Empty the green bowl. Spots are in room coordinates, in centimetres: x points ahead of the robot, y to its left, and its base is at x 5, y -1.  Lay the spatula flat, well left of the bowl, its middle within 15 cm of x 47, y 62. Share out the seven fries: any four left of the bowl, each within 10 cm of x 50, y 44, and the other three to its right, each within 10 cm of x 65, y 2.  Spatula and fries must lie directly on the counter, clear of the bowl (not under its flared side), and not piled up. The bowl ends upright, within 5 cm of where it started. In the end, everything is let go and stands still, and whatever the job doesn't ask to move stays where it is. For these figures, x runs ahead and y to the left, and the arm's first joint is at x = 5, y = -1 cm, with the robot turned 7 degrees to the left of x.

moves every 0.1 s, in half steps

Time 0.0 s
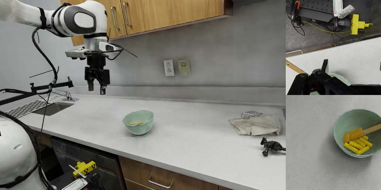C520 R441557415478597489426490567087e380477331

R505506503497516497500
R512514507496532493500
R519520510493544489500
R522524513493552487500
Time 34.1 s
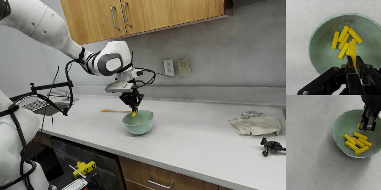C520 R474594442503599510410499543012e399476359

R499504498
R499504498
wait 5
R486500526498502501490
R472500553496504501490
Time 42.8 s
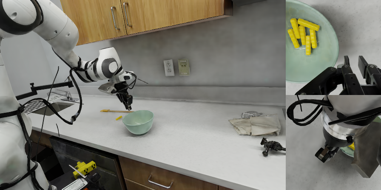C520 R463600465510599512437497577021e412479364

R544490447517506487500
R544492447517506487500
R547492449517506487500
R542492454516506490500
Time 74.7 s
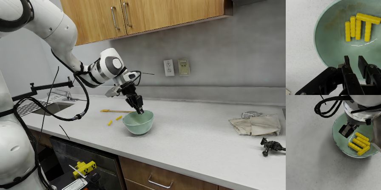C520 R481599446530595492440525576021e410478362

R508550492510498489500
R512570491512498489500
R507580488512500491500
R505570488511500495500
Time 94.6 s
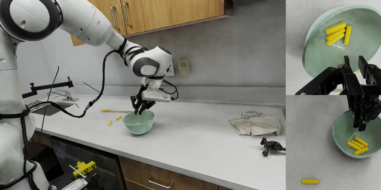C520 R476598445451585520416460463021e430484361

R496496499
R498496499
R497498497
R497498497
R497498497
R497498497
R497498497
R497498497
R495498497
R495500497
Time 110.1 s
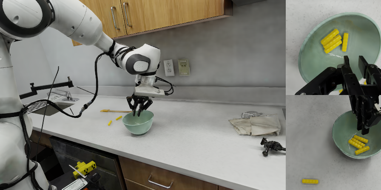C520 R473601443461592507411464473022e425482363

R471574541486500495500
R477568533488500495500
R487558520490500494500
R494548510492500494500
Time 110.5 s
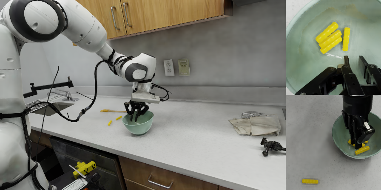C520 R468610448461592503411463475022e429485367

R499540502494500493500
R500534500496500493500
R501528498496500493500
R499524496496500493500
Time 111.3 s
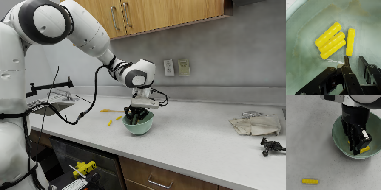C520 R466616449461592503410463475022e431487369

R501516496496500493500
R503512495497498495500
R503508495497498495500
R505506497497498495500
R505506497497498495500
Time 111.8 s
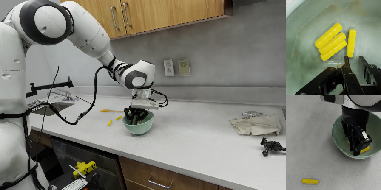C520 R466617449461592503410463475022e431487369

R503506497497500495500
R501506498
R501504498
R501502498
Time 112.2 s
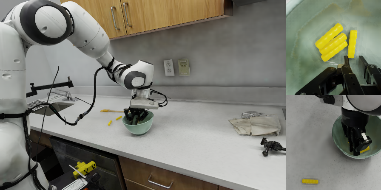C520 R466618449463593502410465475022e431487369

R503500497
R503500497
hold
hold
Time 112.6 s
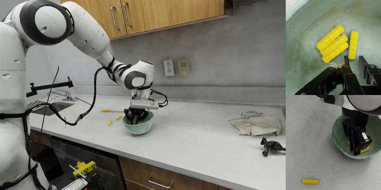C520 R467618448464593502409465476022e431487369

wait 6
R500502494
R501504489
R500506484
R499508480
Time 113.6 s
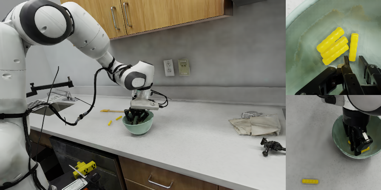C520 R467619447464593501409465476022e431487369

R500508477
R502506477
R503502479
R503500479
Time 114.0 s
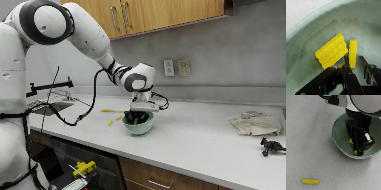C520 R467620445464593501409465478022e431487369

R502500477
R501500479
R499498482
R499498482
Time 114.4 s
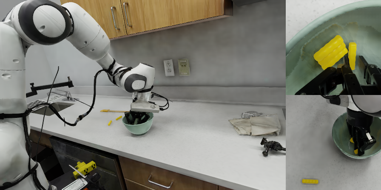C520 R467621444464593501409465478022e431487369

R498498484
R498498484
R498498486
R499498488
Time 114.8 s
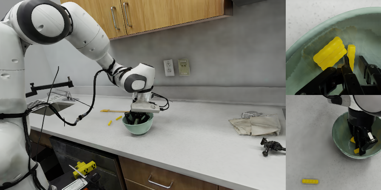C520 R467621443464593501409465477022e431487368

R498498492
R496498499
R495498503
R496498507
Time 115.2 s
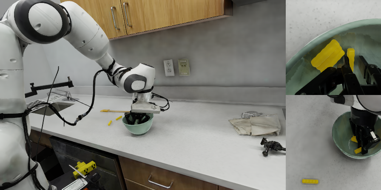C520 R468621441464593501409465476022e430486368

R496498507
R496498507
R498498507
R501500504
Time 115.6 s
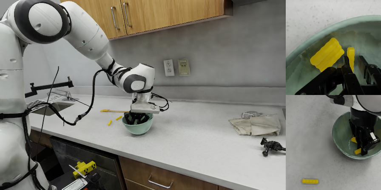C520 R467621442464593501410465476022e430486368

hold
hold
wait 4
R501500502500500500478
R501500502500500500478
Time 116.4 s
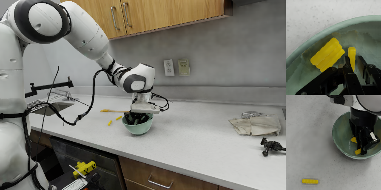C520 R467621442464593502409465476015e430486368

R501500502500500500481
R501500502500500500488
R501500502500500500488
R501500502500500500488
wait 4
R511474501500498494490
R523448502501498489490
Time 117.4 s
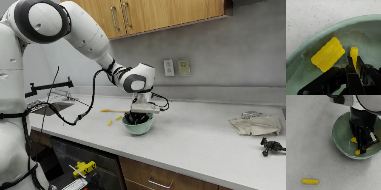C520 R467620442464593502409465476011e430486368

R534416504502498475490
R539392500503498462490
R539380498501498450490
R535378493499500442490
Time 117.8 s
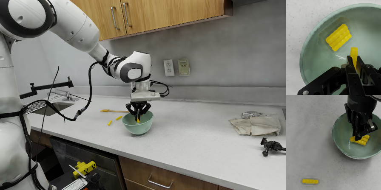C520 R475606446479598506406481473011e422481364

R516416483497502455490
R500452477495502472490
R495484474494504485490
R500504475494504491490
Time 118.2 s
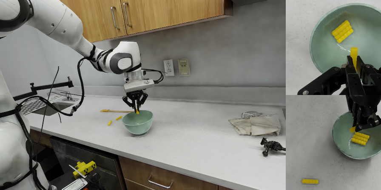C520 R476597446492599507404494472011e412478360

R503510481494504493490
R504508483494504493490
R503504487497504495490
R502498491
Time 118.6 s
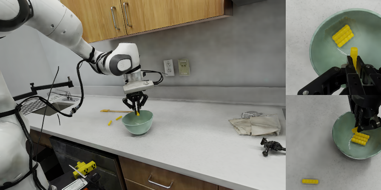C520 R476598444494600505404495474011e412478360

R501496496
R499494496
R499496498
hold
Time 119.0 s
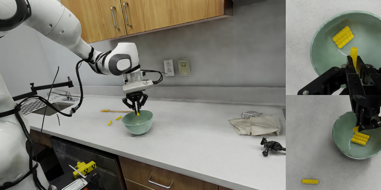C520 R476598444495600505403496474011e411477360

hold
hold
hold
hold
R479500522500506500490
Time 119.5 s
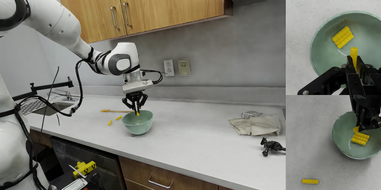C520 R476598444495600505403496475011e410477360

R458500544500512500490
R449500550502512499490
R439500561502514499490
R436502564502516499490
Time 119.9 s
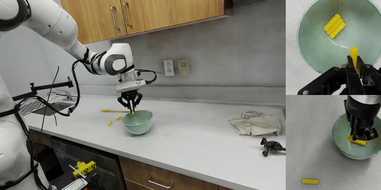C520 R468597451496600506402497481011e409477361

R435504567502520499490
R451504552502514499490
R450510554502516499490
R449518559502518499490
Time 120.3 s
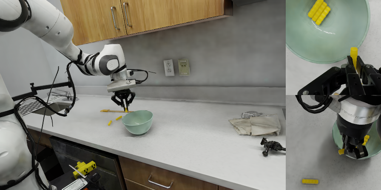C520 R459597458497600507401498489011e408477362

R441524567502520499490
R452524556501514502490
R452532560501516502490
R454538563502522501490
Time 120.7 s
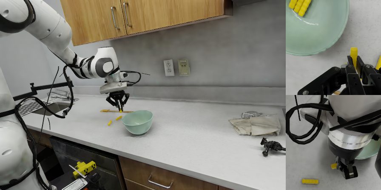C520 R451600465500600508400500498011e408478365

R449546573502526501490
R458540562503520503490
R458550562503518503490
R464556561503518503490
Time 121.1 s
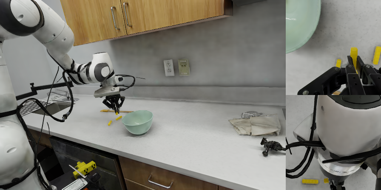C520 R444605472502600509400501509011e411480369

R467562562503518503490
R471558555501516504490
R484558543501510504490
R496554534501506504490
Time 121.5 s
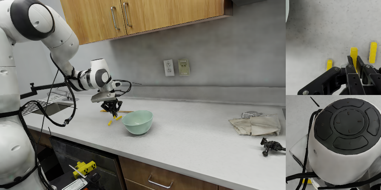C520 R439612476502599510401501515011e414482374

R505548528
R508544523
R507538521
R506528521
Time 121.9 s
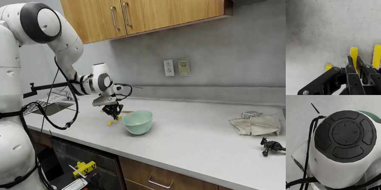C520 R438618477502599510401500516011e417485377

R505526519
R505524519
R505526519
R505528519
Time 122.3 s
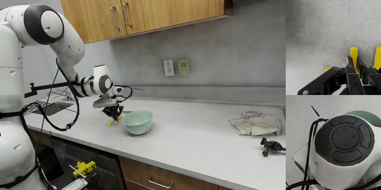C520 R438620477502599510401500516011e418486378

R505524519499500502519
R505518519499500502519
R507512519501502502518
R507510519501502502510
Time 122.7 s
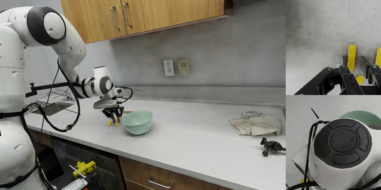C520 R438622477502599510401500516028e419486379

R506508517
R506508515
R503508510
R502506506
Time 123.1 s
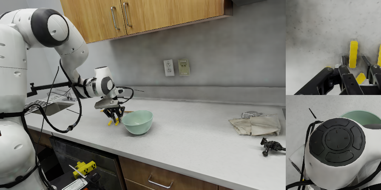C520 R439623479501599511401499516030e420488381

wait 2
R499496496
R499496496
R498496494
R498496494
R500496494
R500496494
R500496494
R500496494
R501496496
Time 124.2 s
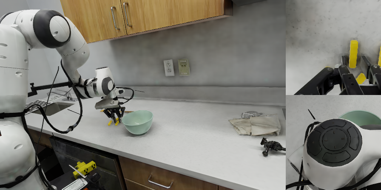C520 R439624480501599510401499516030e421488382

R501496496
R501496496
R499498496
hold
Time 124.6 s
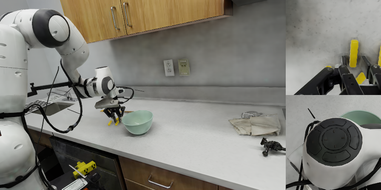C520 R439623480501599510401499516030e421488381

hold
hold
hold
hold
hold
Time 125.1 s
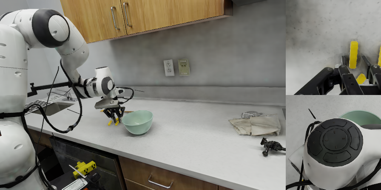C520 R439623479501600510401499516030e420488381

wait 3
R501472502
R503444503502502499500
R513410493505512497500
R522384480507520494500
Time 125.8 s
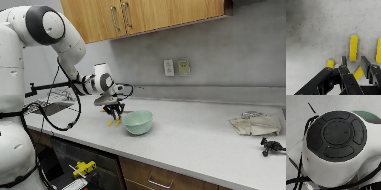C520 R440618480503599511402501518030e418486379

R541384452511524493492
R558394427510528491492
R567424414508526492495
R568448412508524492500
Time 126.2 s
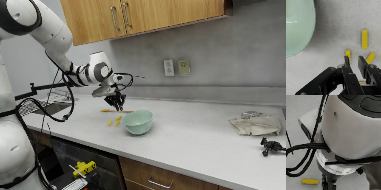C520 R449601472510598516405505532021e408479367

R562468422507520494500
R562484430509518496500
R566494437511516495500
R565500442511514495500
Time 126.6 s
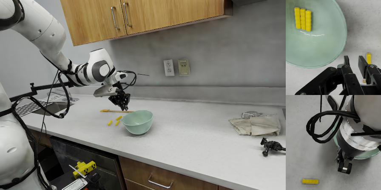C520 R458598463515597517409507541022e403476360

R568504443511514495500
R565506446511512495500
R558504454509510496500
R548504463507508496500
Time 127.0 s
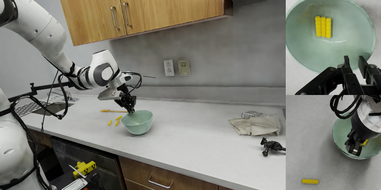C520 R468599454520596519414508550022e402476357

R540502471507506496500
R534502479507504496500
R530502482505502497500
R527502485
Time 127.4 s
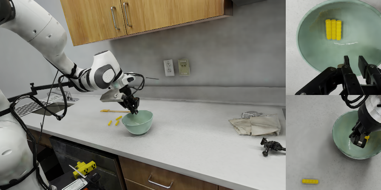C520 R473599449522595520416508554022e402475356

R524500488503500497500
R524500490
R524500490503500497500
R524500490
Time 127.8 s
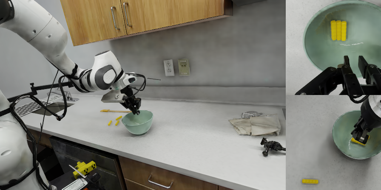C520 R475599447523595521417508556022e402475356

R521500493
R515500496
R512500499
R509500502503494497500
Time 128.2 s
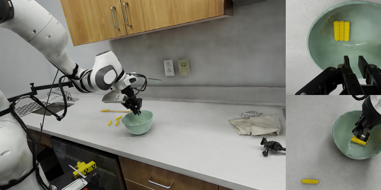C520 R477599446523595521418508557022e402475356

R509500502503494497500
R508502500
R504502501
hold
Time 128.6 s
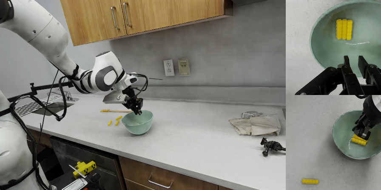C520 R478599446524594522417508555022e403475356

R499502504
R499502504
R497502503
R497502503
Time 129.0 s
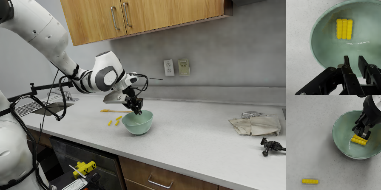C520 R478599446524594523417508555022e403475356

R499502502
hold
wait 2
R506526507
R512552513500502500500
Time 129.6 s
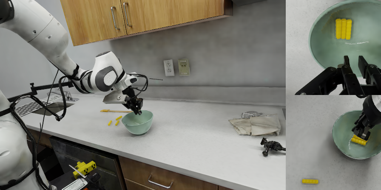C520 R478600446524594523417508555022e404476356

R517572518
R520578520
R518570522
R521556524
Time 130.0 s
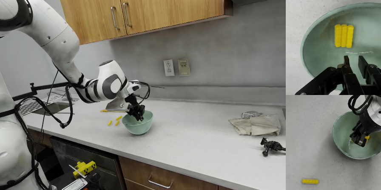C520 R478609447524594523416508554022e411477360

R523542523
R524532521
R522528519
R519520516
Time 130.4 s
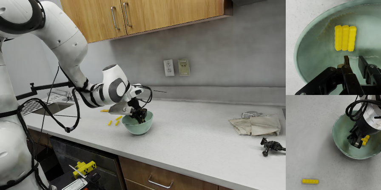C520 R480614448523594523416508554022e417479363

R515520517
R515518517
R513520517
R512520515
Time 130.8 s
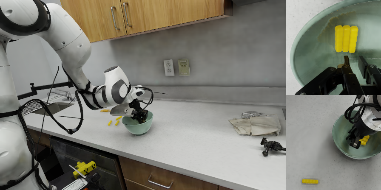C520 R481617449523594523417507555022e419481365

R512516513
R512510513
R511506512
R511504512
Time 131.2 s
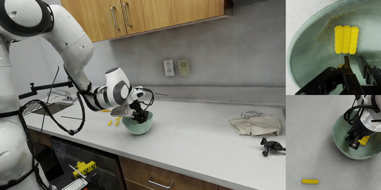C520 R481618449523594523417507555022e421481366

R509502510
R509502510
R508504508
R505504505
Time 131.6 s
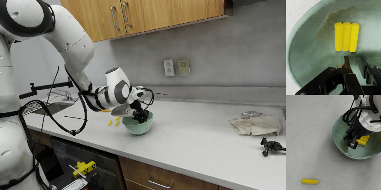C520 R482618451524594523417508555022e421482367

R504504501
R502502499
hold
hold
